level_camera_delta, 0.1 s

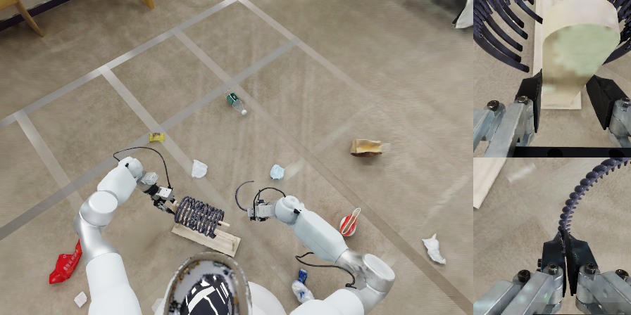R 89 1345 408, -44 87 24, -9 -31 95, 3. L -248 1347 407, 55 76 -35, -37 -16 -92, 38. Camera 1510, 2 89 45, 100 -2 0

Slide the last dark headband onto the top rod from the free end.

R491485480495512513497 L500500500500500500462
